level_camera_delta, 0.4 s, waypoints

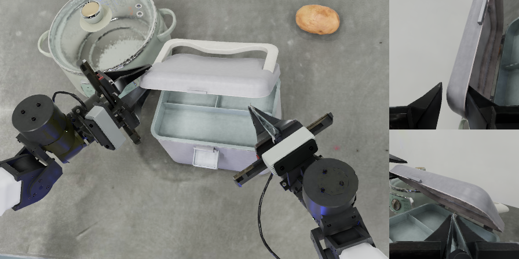R -45 607 324, -52 2 86, 86 0 52, 0. L -207 580 399, 76 8 64, 21 91 -37, 22. Camera 818, -20 88 44, 98 22 0

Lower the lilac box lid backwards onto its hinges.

R569480528501472503552 L508482527472500507496
